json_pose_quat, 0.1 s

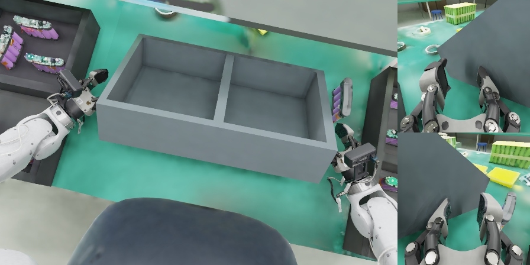R 473 -301 179, 81 59 -3, 59 -81 0, 46. L 473 309 179, 81 -58 -4, -58 -81 0, 46. Camera 193 -3 1068, 21 5 -98, 23 -97 0
{"right": {"position": [0.473, -0.301, 0.179], "rotation": [0.214, -0.680, -0.223, -0.664], "gripper": 0.046}, "left": {"position": [0.473, 0.309, 0.179], "rotation": [0.210, 0.686, -0.220, 0.661], "gripper": 0.046}}

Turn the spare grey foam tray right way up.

{"right": {"position": [0.429, -0.291, 0.171], "rotation": [0.237, -0.711, -0.212, -0.628], "gripper": 0.048}, "left": {"position": [0.429, 0.295, 0.171], "rotation": [0.235, 0.713, -0.207, 0.628], "gripper": 0.048}}
